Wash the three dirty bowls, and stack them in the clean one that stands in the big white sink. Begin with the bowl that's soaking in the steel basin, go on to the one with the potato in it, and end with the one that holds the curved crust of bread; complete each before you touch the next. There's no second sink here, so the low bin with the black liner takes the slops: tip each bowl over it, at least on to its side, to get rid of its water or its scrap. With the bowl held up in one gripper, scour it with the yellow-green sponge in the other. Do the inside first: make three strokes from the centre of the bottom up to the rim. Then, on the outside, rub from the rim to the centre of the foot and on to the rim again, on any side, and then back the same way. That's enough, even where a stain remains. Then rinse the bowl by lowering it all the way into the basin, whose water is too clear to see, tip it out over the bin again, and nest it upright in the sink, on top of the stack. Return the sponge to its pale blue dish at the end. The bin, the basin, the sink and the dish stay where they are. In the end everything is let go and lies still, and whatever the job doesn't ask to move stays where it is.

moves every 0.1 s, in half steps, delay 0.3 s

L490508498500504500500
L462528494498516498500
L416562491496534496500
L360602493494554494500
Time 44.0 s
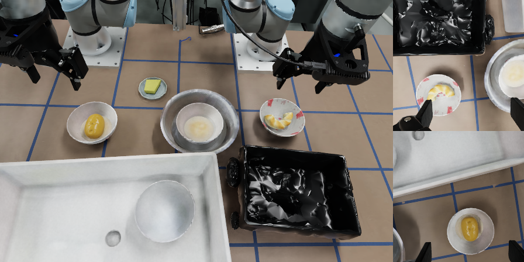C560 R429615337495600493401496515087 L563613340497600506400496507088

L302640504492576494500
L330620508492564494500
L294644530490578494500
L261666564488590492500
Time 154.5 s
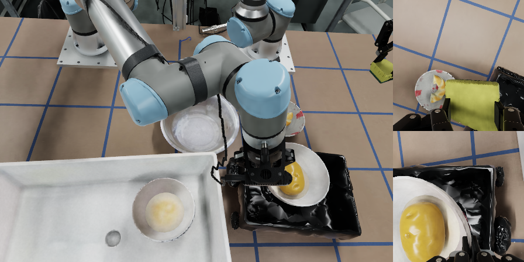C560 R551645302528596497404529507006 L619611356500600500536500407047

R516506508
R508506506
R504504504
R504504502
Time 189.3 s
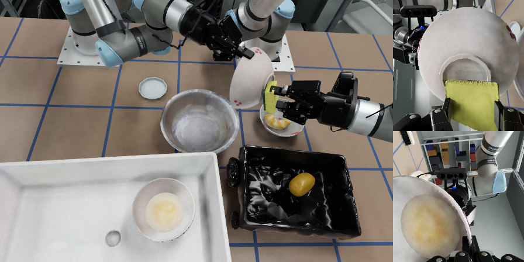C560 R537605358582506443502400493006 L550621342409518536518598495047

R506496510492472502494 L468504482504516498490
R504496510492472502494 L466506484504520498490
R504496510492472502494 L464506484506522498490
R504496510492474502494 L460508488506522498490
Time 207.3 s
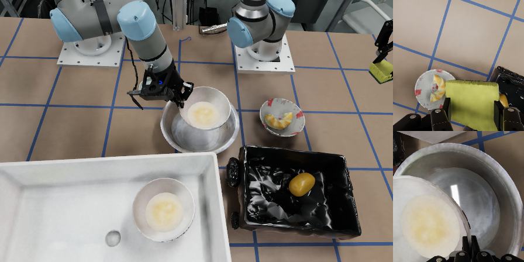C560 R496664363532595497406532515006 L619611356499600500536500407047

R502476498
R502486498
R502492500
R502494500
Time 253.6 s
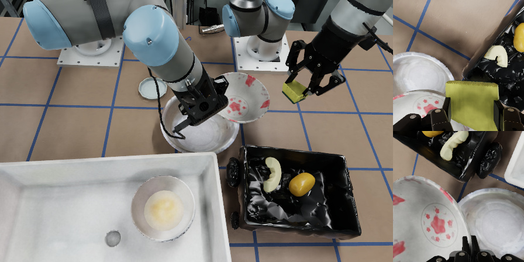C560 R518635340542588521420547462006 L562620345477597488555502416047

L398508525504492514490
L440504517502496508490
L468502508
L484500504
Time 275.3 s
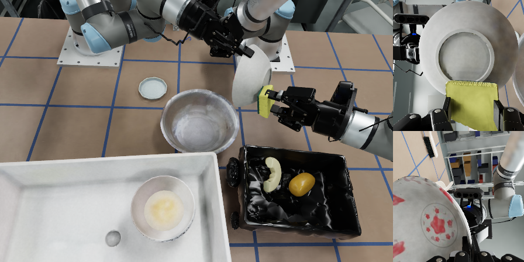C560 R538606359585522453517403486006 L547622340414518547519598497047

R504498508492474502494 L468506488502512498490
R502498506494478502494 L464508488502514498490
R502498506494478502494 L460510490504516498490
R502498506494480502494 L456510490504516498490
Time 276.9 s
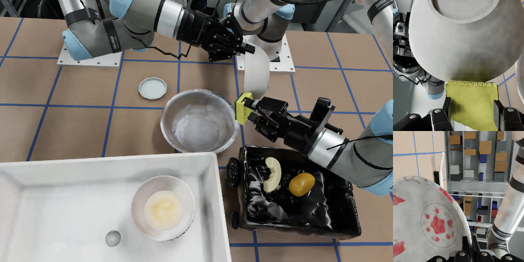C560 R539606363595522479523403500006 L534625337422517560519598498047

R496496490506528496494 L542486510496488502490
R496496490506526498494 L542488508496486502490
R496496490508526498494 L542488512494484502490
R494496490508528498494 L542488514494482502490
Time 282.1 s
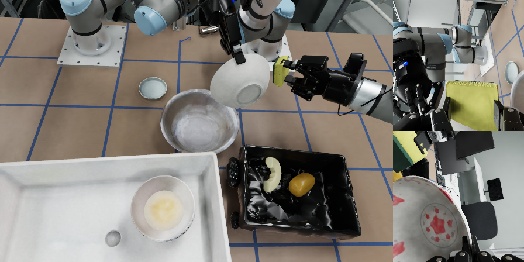C560 R531607353536531412491407464006 L560621365416517552519598497047

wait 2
L504500504496500498490
L514506506484504494490
L528518510468508488490
L550528512450516480490
L574538509432524471490
L600542503416532461490
L624540493406538451490
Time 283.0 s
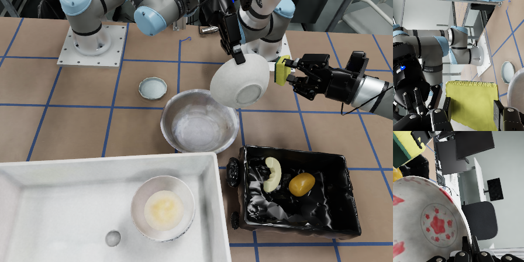C560 R531607353536531412491407464006 L562621366417522552521597491047

L648530479399542441490
L670512464397544431490
L684488454401546423490
L692460448407544419490
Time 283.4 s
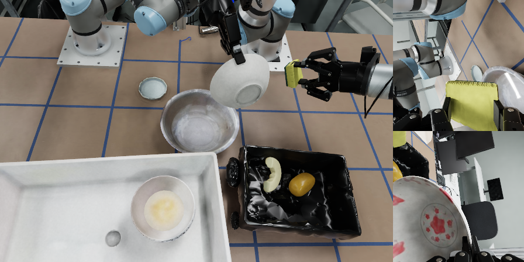C560 R531607353536531412491407464006 L573626367429551549531585457047

L690434448415540417490
L678414452425534421490
L658404458437528427490
L630406469449520436490
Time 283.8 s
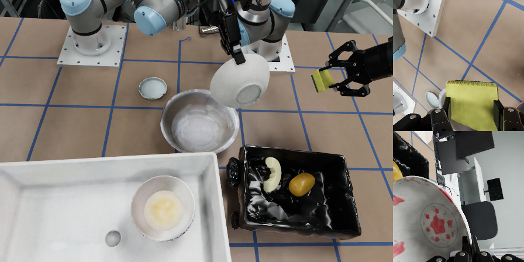C560 R531607353536531412491407464006 L594626362458585531540548422047

L596424479464514452490
L562448487478508468490
L536468494486506482490
L518484496494502492490
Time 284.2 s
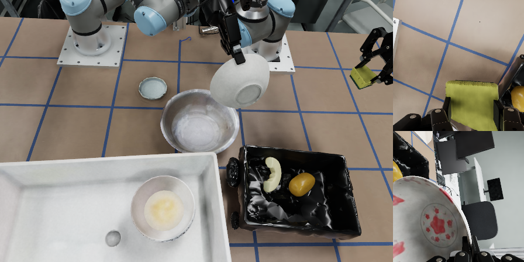C560 R531607353536531412491407464006 L613616357489599508538511408047

L510492498
L504498498
hold
hold
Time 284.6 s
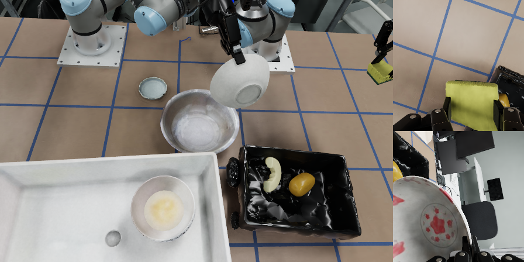C560 R531607353536531412491407464006 L619611356499600500536501407047

hold
R500504498
R498510494506500496494
R496522490512502492494
R494538484520504488494
R488554480530508482494
R484568474538510478494
R478582472546516472494
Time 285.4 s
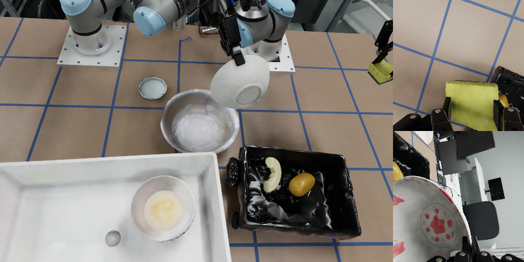C560 R531608353536532412489408462006 L619611356499600500536500407047

R470596470554520467494
R462608472562526463494
R456618476570532459494
R448626483576540457494
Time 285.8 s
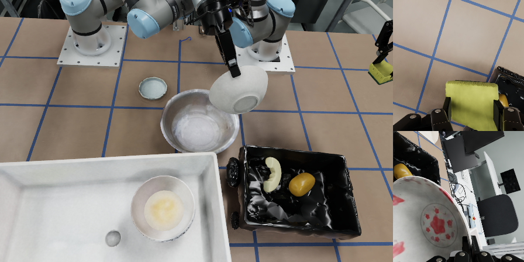C560 R529616350536541416480416450006 L619611356499600500536500407047

R440632489580546455494
R434634499584554453494
R428634507588560453494
R424630519590566455494
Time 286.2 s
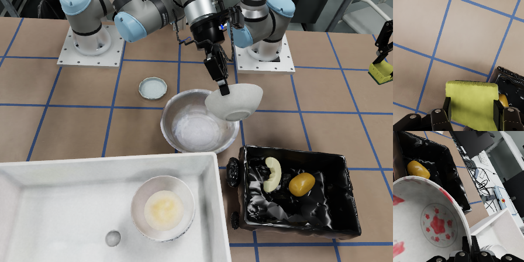C560 R524629346534558426460437433006 L619611356499600500536500407047

R422626529590572455494
R422618537590576459494
R422608545588580461494
R426596551586582465494
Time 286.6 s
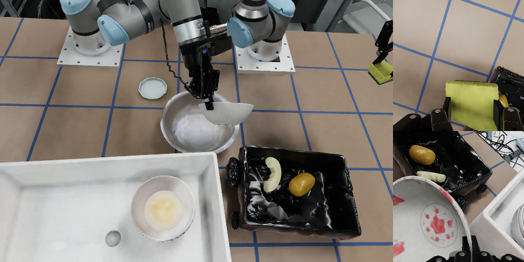C560 R516646347531576442434473429006 L619611356499600500536500407047

R431584555582582467494
R437572557578580471494
R445562557574576475494
R451550554566570479494
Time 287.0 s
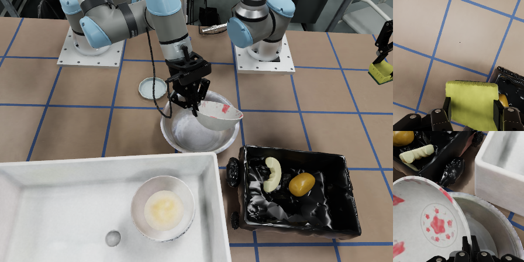C560 R507659351529588463413509451006 L619611356499600500536500407047

R458540550560562483494
R466532542550554488494
R474522534540544490494
R482516526530532494494
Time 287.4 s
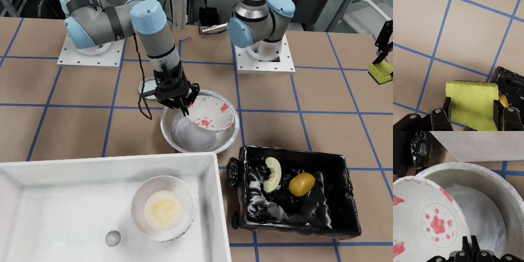C560 R500667358531593482405529487006 L619611356499600500536500407047

R488510518518520496494
R492506510510512498494
R496502506506506498494
R498500504
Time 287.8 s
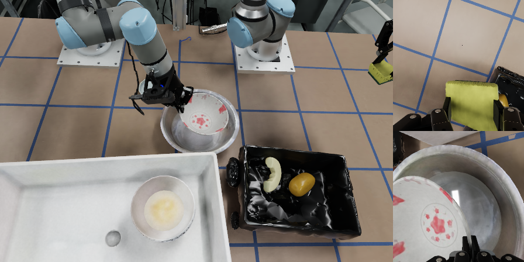C560 R496670362532594493406533511006 L619611356499600500536500407047

hold
hold
hold
hold
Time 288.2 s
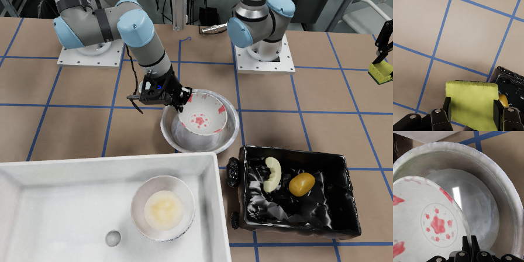C560 R496671363533594495407533516006 L619611356499600500536500407047

R500512500
R500524500
R500536500
R500546500
R500540500
R500542498
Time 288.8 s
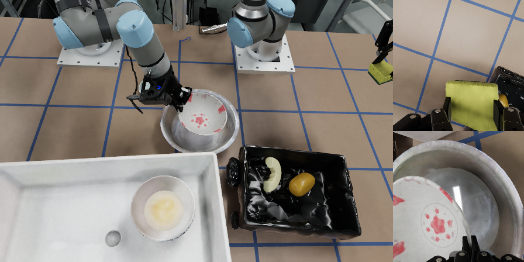C560 R496672363533594495407534516006 L619611356499600500536500407047

R500542498
R500546498
R500548498
R500542500
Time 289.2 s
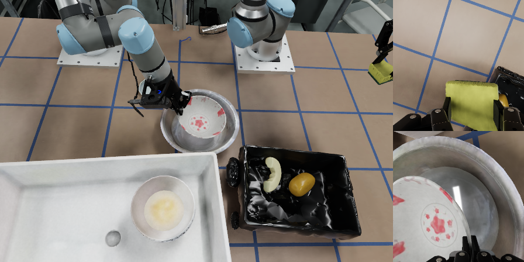C560 R496676363533594495407534516006 L619611356499600500536500407047

R500538500
R500534500
R500528500
R500522498
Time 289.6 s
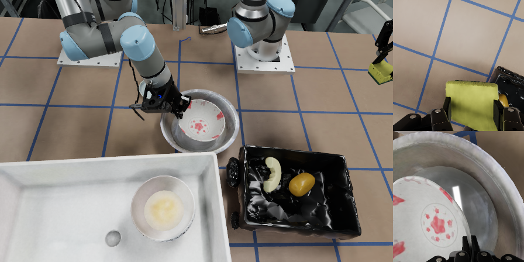C560 R496682363533594495407534516006 L619611356499600500536500407047

R500516498
R500510498
R500494498
R500480500
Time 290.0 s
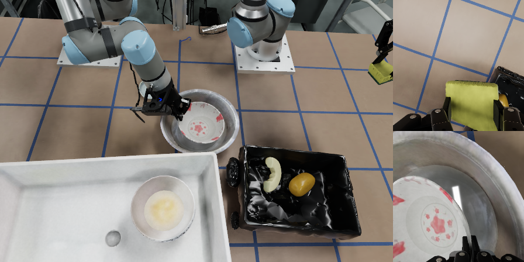C560 R496685363533594495407534516006 L619611356499600500536500407047

R500468500
R500456498
R502452496
R502450496
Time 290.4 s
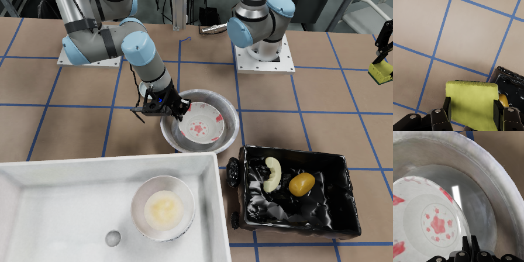C560 R495685363533594495407534516006 L619611356499600500536500407047

R502452496
R502452496
R502452498
R502450498
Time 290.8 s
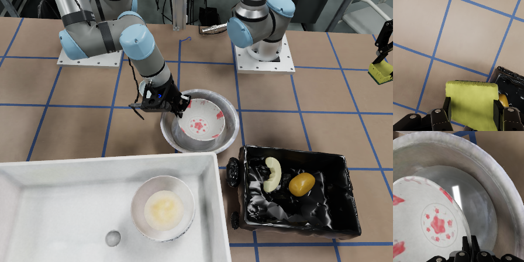C560 R495680363533594496407534516006 L619611356499600500536500407047

R502450498
R502448498
R502448498
R502452498
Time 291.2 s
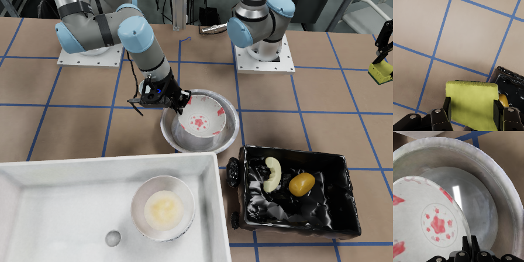C560 R495674363533594496407534516006 L619611356499600500536500407047

R502452498
R502452498
R502450498
R502448498
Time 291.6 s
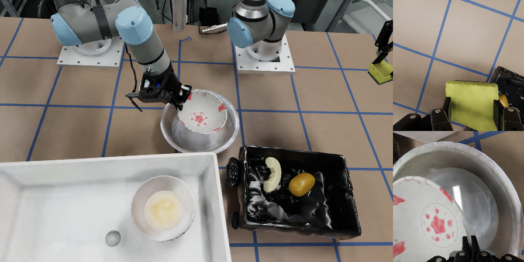C560 R495668363533594495407534516006 L619611356499600500536500407047

R502448498
R502448498
R502452498
R502464498
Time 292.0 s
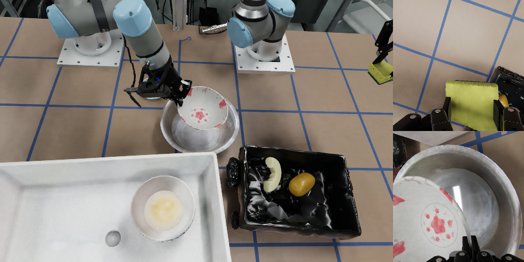C560 R495663363533594495407534516006 L619611356499600500536500407047

R502476498
R502484498
R502490498
R502494498
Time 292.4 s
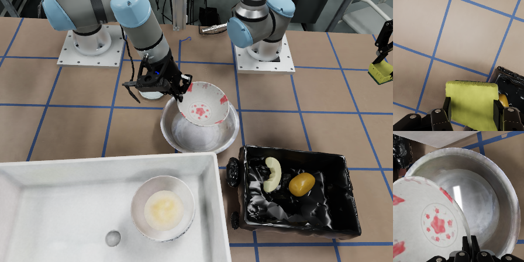C560 R495657363533594495407534516006 L619611356499600500536500407047

hold
hold
hold
hold
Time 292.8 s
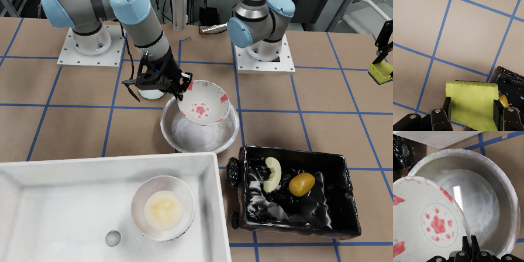C560 R495656363533594495407534516006 L619611356499600500536500407047

hold
R504500492
R516492476
R536482452500498498494
R561470423500498496494
R587462397500496494494
R613454373500496492494
R635452355500494492494
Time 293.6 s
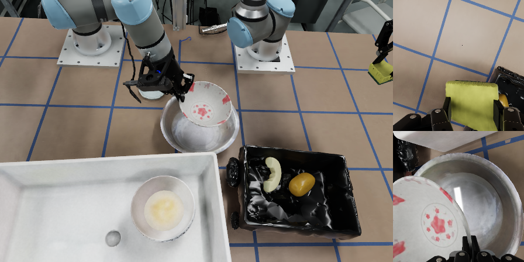C560 R497654360533594495407534516006 L619611356499600500536500407047

R652454343500494490494
R666460338500494490494
R676468340500494490494
R683478348500494490494
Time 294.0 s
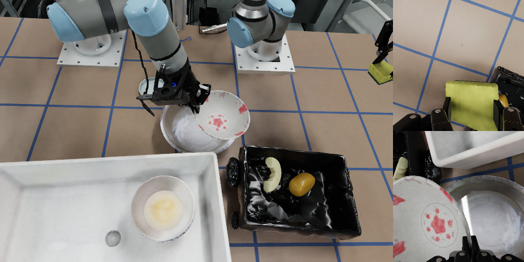C560 R510649346536593495408537514006 L619611356499600500536500407047

R683488360500494490494
R677498376500494490494
R665506394500494490494
R649514413500494490494
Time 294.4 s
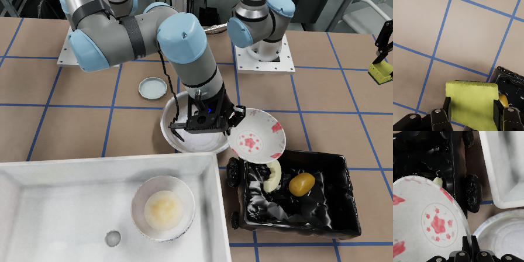C560 R531644326540591495409541511006 L619611356499600500536500407047

R629518431500494492494
R606518449502496494494
R576516465502496496494
R548512480
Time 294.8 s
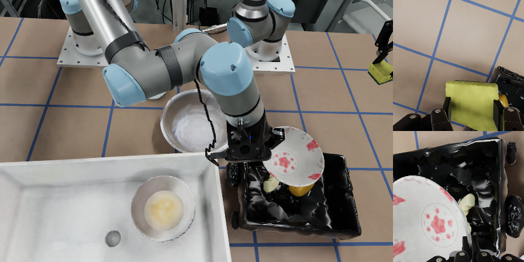C560 R551644312544590496411544509006 L619611356499600500536500407047

R528510490
R514508496
R506506498
R502504500
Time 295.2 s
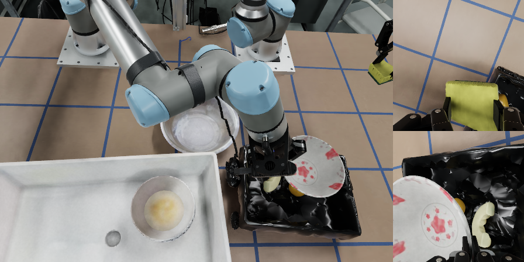C560 R561645307546589497412546507006 L619611356499600500536500407047

hold
hold
hold
hold
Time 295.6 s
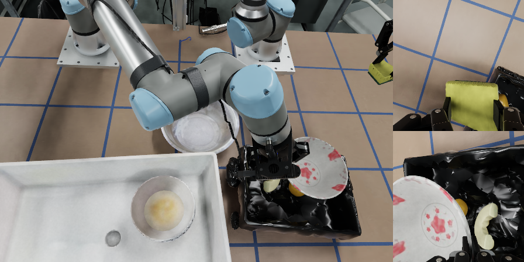C560 R563646307546589497412546507006 L619611356499600500536500407047

R498498494488494506494
R496496488476486512494
R496492480464480518494
R498486476456476522494
R500482474452472526494
R500478474450472526494
R502476474448472529494
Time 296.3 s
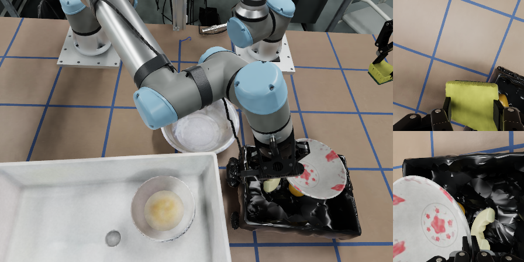C560 R562647305542590491409542498006 L619611356499600500536500407047

R504472474448472527494
R504472476448472527494
R506474478448470529494
R506472480448470529494
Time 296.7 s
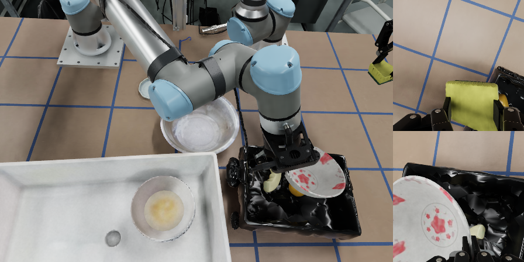C560 R562645302534592479407531482006 L619611356499600500536500407047

R508472480448470529494
R508470482450472528494
R508470484450472526494
R510468488450472526494
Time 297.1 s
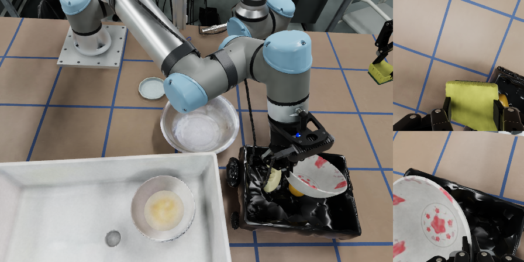C560 R563643300527589463407514465006 L619611356499600500536500407047

R510468490448472527494
R512468492448472527494
R512468494448472529494
R514468496448472529494
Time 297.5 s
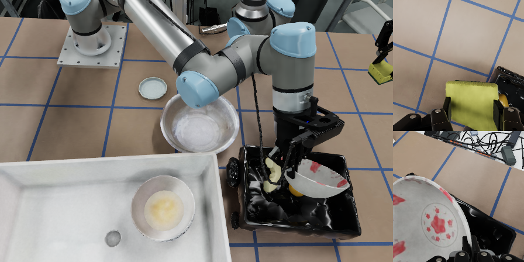C560 R564640298523583449412495453006 L619611356499600500536500407047

R514470498448472529494
R514472500450472528494
R514476502450472528494
R516480504450472528494
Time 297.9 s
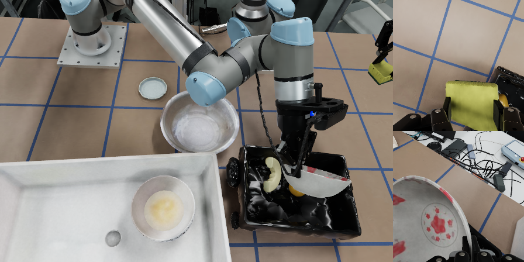C560 R566637297521573434420474446006 L619611356499600500536500407047

R516478506450472528494
R516480508450472528494
R516480510450472528494
R516482512448472527494
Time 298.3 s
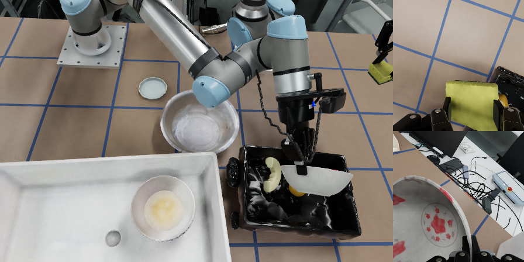C560 R568633297522560423431454445006 L619611356499600500536500407047

R516482514448472527494
R514486514456476522494
R510488512464480520494
R508492510472484516494
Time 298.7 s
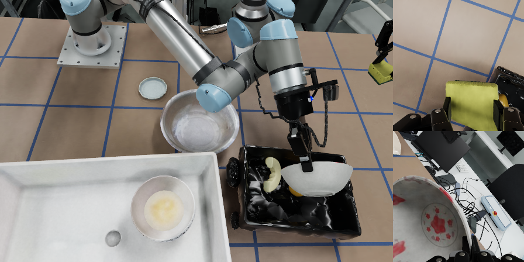C560 R570631298526546415444435448006 L619611356499600500536500407047

R506494508478488512494
R506496508482490510494
R506496506482490510494
R504498504488494506494
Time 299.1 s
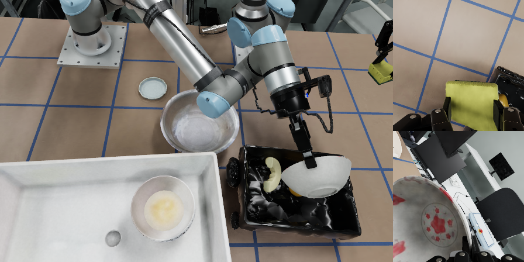C560 R571629299530534411454423455006 L619611356499600500536500407047

R504498504488494506494
R504498506488494506494
R504498506486492508494
R504498506486492508494
